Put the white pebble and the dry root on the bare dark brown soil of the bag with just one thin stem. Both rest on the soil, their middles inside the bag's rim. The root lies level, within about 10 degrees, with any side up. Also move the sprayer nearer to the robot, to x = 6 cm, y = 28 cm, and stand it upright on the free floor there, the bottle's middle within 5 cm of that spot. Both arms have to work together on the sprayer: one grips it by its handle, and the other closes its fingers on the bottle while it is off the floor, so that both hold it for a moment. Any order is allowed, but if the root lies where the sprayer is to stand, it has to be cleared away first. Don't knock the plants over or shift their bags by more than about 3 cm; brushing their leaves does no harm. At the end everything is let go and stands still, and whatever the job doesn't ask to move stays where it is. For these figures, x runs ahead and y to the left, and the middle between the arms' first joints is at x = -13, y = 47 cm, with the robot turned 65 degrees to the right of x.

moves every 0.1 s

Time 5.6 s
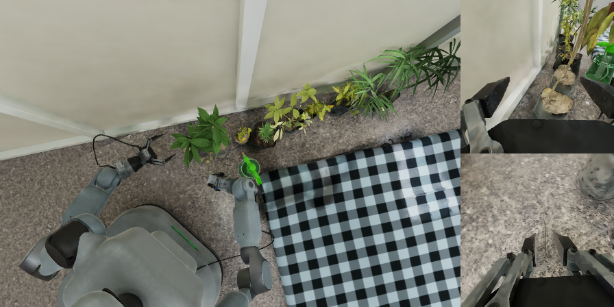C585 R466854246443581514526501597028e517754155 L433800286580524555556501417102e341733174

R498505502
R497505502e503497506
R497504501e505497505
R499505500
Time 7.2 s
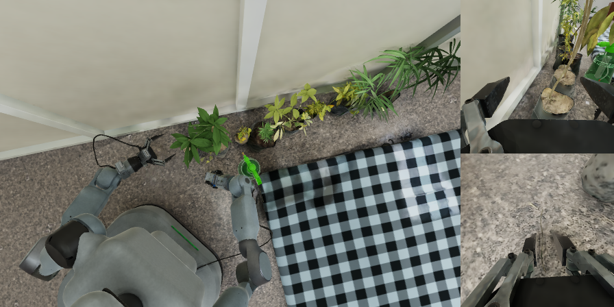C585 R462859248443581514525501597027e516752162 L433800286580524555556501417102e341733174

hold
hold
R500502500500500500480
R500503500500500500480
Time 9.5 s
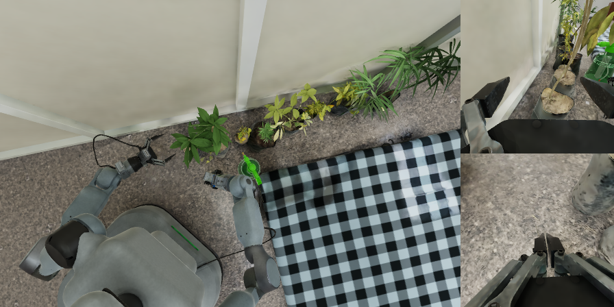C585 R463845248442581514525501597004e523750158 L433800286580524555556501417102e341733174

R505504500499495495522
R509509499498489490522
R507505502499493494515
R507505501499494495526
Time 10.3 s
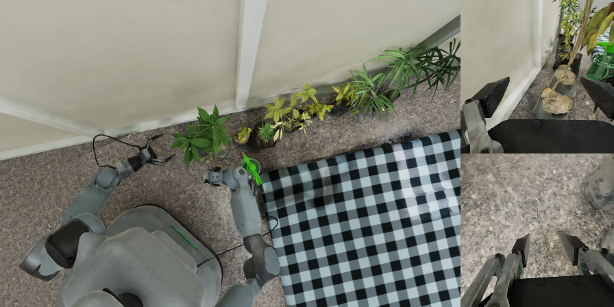C585 R467850248455589502506501600050e523746168 L433800286580524555556501417102e341733174

R506505499500494495513e502494511
R505504501500494494509
R507505501500494494500
R504504500500496496500
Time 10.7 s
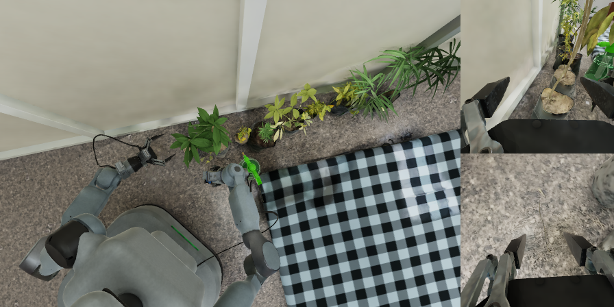C585 R469852248462592498497501600060e523745172 L433800286580524555556501417102e341733174

R503502500
hold
hold
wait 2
R499503500500499500478
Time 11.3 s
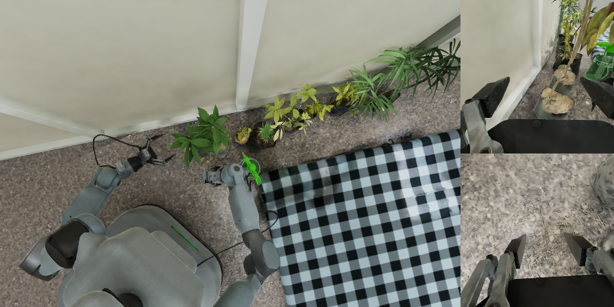C585 R470852248463593498496501600057e523745173 L433800286580524555556501417102e341733174

R497505501500498500478
R497505501500498500485
R497505501500498499484
R497506501500498499487
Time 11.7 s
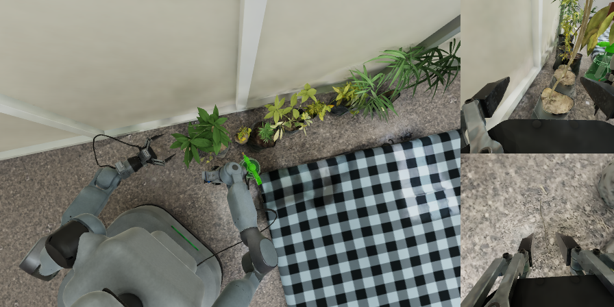C585 R469854248464593497494501600032e521745175 L433800286580524555556501417102e341733174

R496505501500498500491
R497506500500498500500
R497506500500498500500
R497505500500498500500
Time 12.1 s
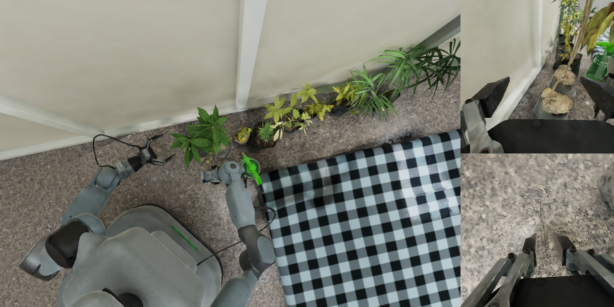C585 R467856249464593495491501600027e519745177 L433800286580524555556501417102e341733174

R497506500501498499500
R497506501501498499500
R495505500
R497504499
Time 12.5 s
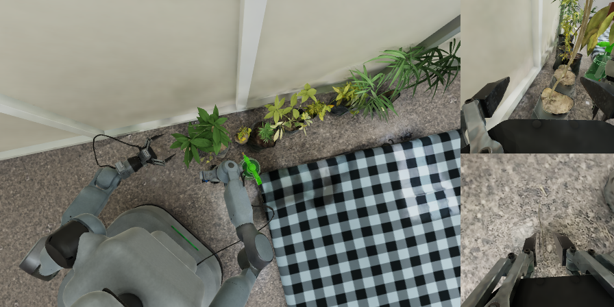C585 R466858249465594496489500599027e518745178 L433800286580524555556501417102e341733174

R499504498e500498504
R499504498e500498504
R500503500
R500500500
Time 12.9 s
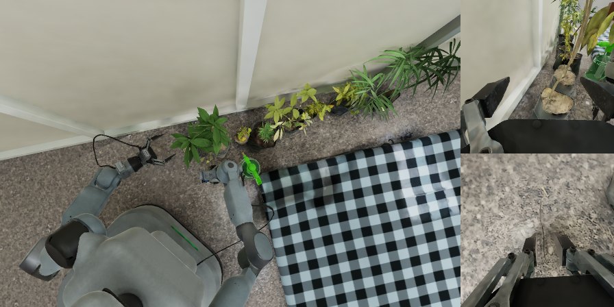C585 R466859249465594495488501599027e518744179 L433800286580524555556501417102e341733174

R500500500
hold
hold
R500502500500500500480
R500503500500500500480
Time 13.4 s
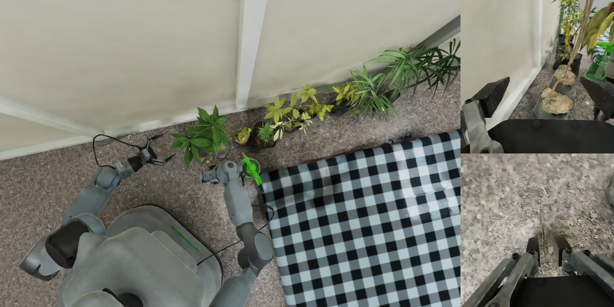C585 R466859249465594495488501599014e518744179 L433800286580524555556501417102e341733174

R500502500500500500488
hold
R500500499
R500499499
R500489499
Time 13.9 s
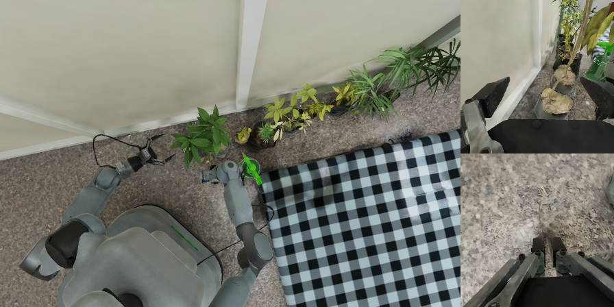C585 R466859249465594495489501599008e518744179 L433800286580524555556501417102e341733174

R499479499
R498466502
R497458503
R497472504
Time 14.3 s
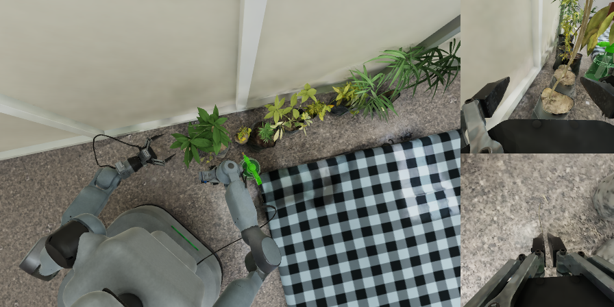C585 R466847248466594495489501599008e525742176 L433800286580524555556501417102e341733174

R497489504
hold
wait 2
R512480498502504501500
R525460497504508502500
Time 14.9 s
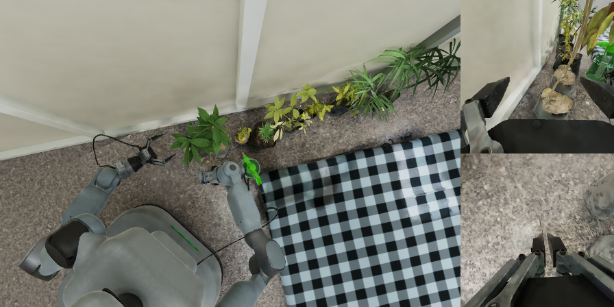C585 R470841248464593498493500600008e529740172 L433800286580524555556501417102e341733174

R531449500506510501500
R527447502507509501500
R525447500506508502500
R528448499506509501500
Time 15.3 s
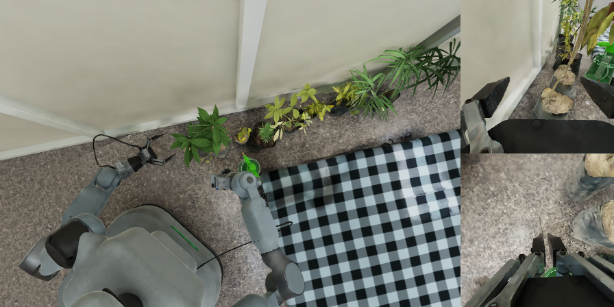C585 R483821247464593510508492599008e542734158 L433800286580524555556501417102e341733174

R528448500506509501500
R527448500506509501500
R530450503507510500500
R531452504507510500500
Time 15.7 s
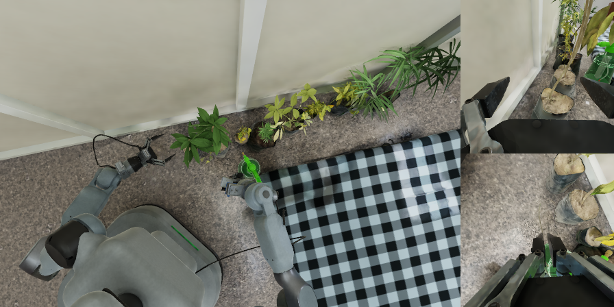C585 R495801247465591522522485596008e550728146 L433800286580524555556501417102e341733174

R534456509507510500500
R537460513508511500500
R535469515507510500500
R530478515506509500500
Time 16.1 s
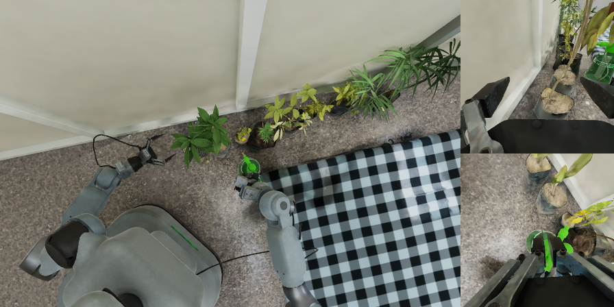C585 R509787251469588535536476590008e554723138 L433800286580524555556501417102e341733174

R528481516506508500500
R519489510504505500500
R520496512504506500500
R525498517505508500500
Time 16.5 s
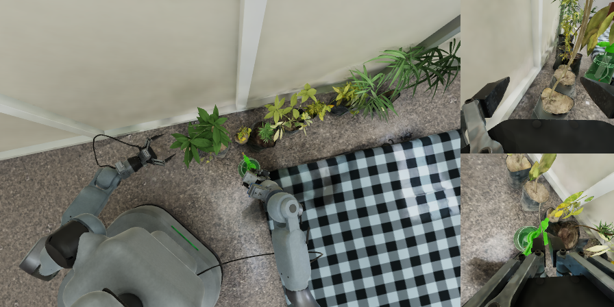C585 R518782258473586544544470584008e554723136 L433800286580524555556501417102e341733174

R525499515504507500500
R522507516504506500500
R522516519504507500500
R518517515503506500500e491514504
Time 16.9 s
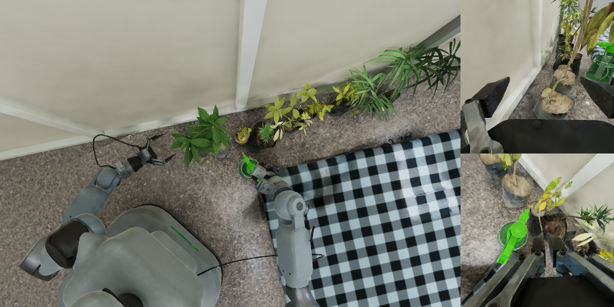C585 R527785265478583552552465578008e552725137 L433800286580524555556501417102e341733174

R515521514502504500500e489515505
R513527516502504500500
R514532516502505500500
R509521509501503500500
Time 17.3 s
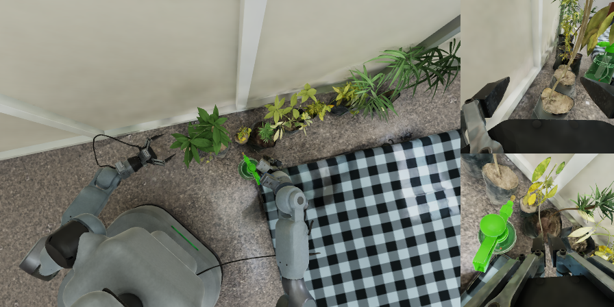C585 R532795271482581556556462574008e548731140 L433800286580524555556501417102e341733174

R508522508501503500500
R511527514502504500500
R512534514501504500500
R509524509501503500500
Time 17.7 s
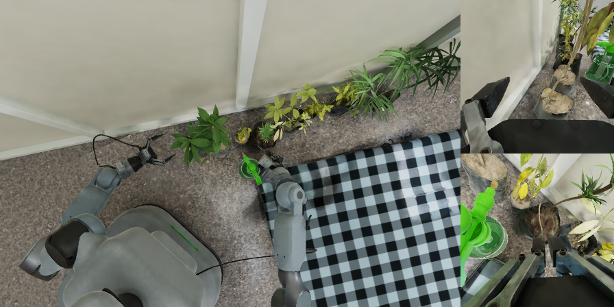C585 R536804277485579559559459570008e545734144 L433800286580524555556501417102e341733174

R508523509501503500500
R510528514502504499500
R511533515501504500500
R506524507
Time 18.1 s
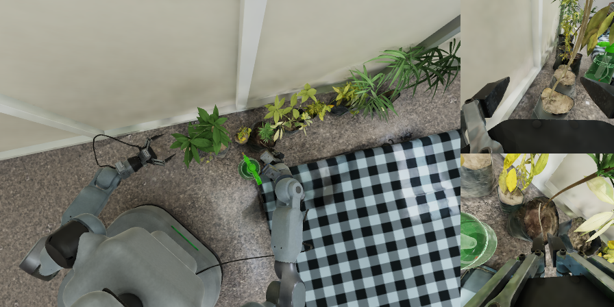C585 R540814283487578562562458566008e541738149 L433800286580524555556501417102e341733174

R505523510500502499500
R503527518501502499500
R499526515
R501524513
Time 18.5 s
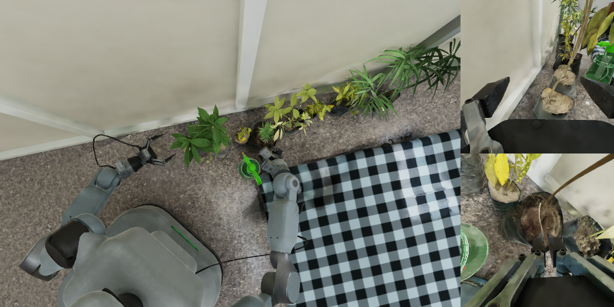C585 R540823289489577562563457565008e537740156 L433800286580524555556501417102e341733174

R499524516
R496522515
R498519511
R501512507
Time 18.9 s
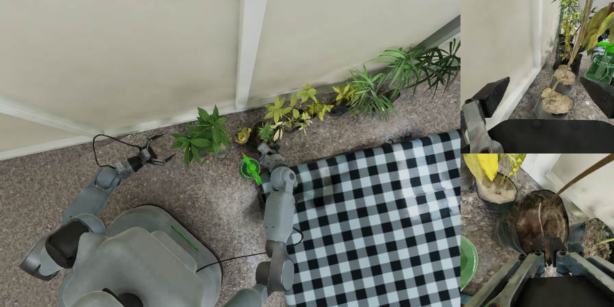C585 R538831294489577562563457564008e533741164 L433800286580524555556501417102e341733174

R500508505
R501504503501501499518
R500501501501500499518
R499502499500500500513
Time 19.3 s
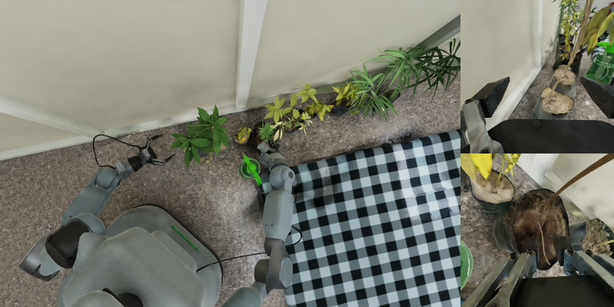C585 R539832296490577563563456564024e532741165 L433800286580524555556501417102e341733174

R499502499
R499501499
R499501499
hold
R503485490
R507470482
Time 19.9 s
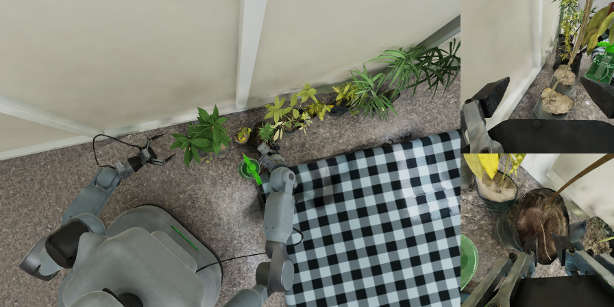C585 R540829292490578562564457564025e534741161 L433800286580524555556501417102e341733174

R509463475500500503500
R503463471500500507500
R503471469500500507508
R502478470501500507508
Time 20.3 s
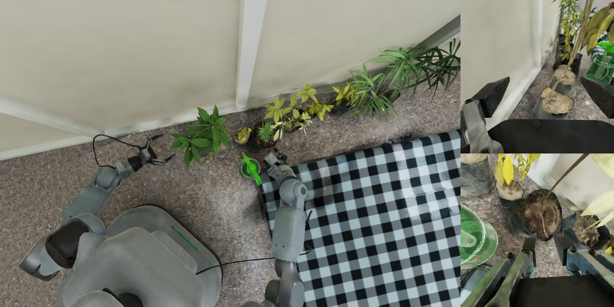C585 R543816280484577562567463564030e541738147 L433800286580524555556501417102e341733174

R500482471500500508506
R501483469500501508507
R500482470500501509506
R499484469500501509500
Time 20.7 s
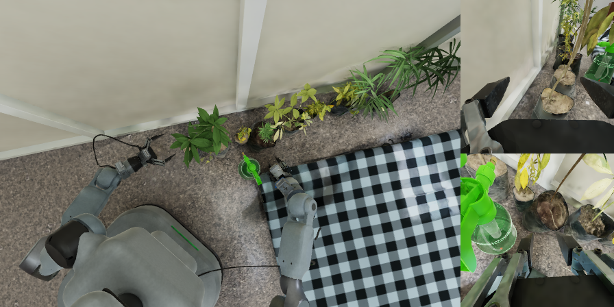C585 R543810267474575561572473563038e544736134 L433800286580524555556501417102e341733174

R498484469500502509507
R495486467499502510506
R495487468499502510500
R494488468500503510507
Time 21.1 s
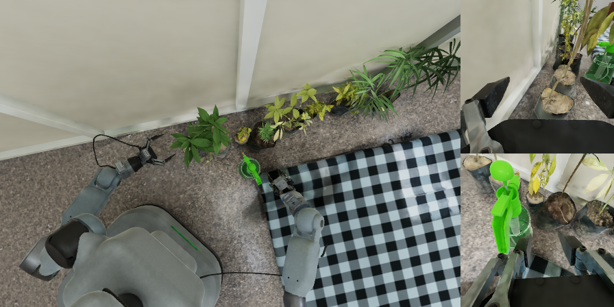C585 R541804253466571562578485561044e545733122 L433800286580524555556501417102e341733174

R492489470500504510506
R491491473500503509500
R494494482500501506500
R490498491501502505500e492504490
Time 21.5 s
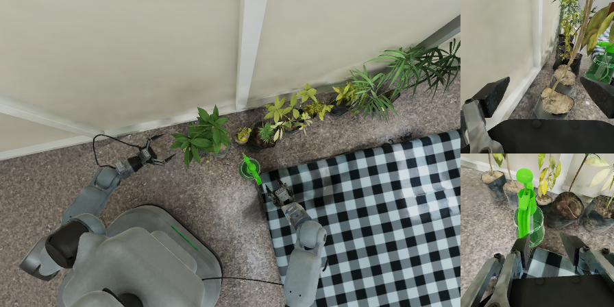C585 R538801244460567563581494558049e543731113 L433800286580524555556501417102e341733174

R485500498501503505500e490508492
R484502499501503505500
R489500500501502504500
R491500499501502503500
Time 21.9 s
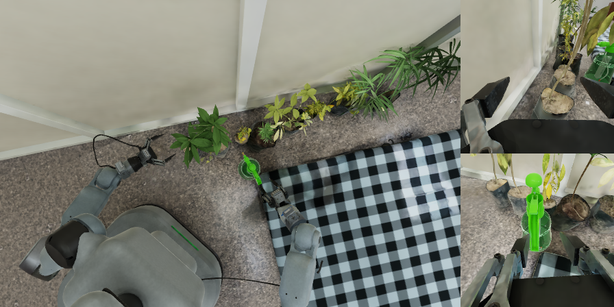C585 R533802243458564565584498555049e540733111 L433800286580524555556501417102e341733174

R492500500
R492501499500502502500
R493500500500502503500
R493500500501501503500
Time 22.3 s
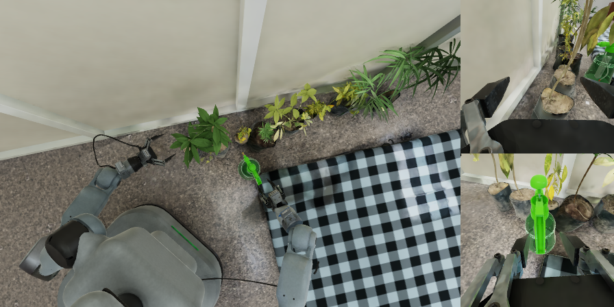C585 R530802243458562566585501553049e539733109 L433800286580524555556501417102e341733174

R496500500
hold
R500498501
R500498501
